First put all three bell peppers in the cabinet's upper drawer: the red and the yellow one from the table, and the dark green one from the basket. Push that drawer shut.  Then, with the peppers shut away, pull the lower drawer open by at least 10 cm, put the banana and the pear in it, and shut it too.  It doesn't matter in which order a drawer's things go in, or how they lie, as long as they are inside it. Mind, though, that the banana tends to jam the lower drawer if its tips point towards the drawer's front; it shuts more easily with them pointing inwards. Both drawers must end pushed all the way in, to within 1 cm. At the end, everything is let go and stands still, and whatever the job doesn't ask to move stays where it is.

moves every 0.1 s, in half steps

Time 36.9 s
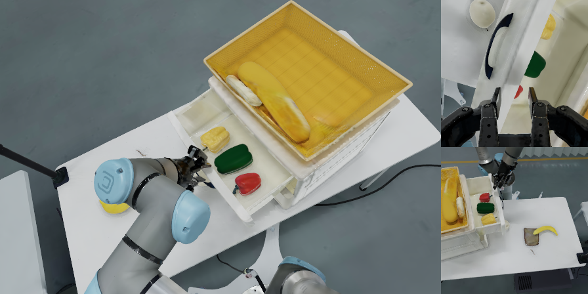C565 R459681307534588533450547427038

R463518447530566495500
R460528443526558495500
R469548453514532497500
R478558468505512498500
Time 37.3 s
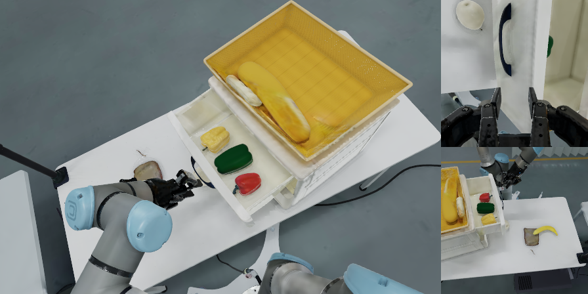C565 R453687298546582533433557452038

R498566488
R508560501
R525546514
R532530521
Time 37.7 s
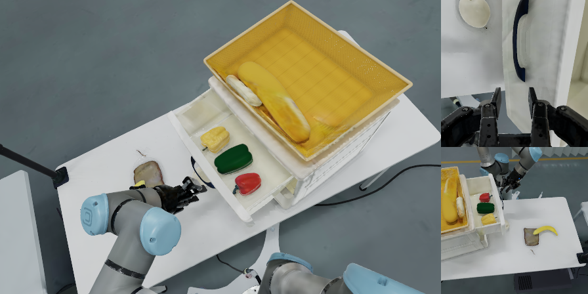C565 R455697298547582533433557452038

R541514527
R542506529
R554500538
R565500547
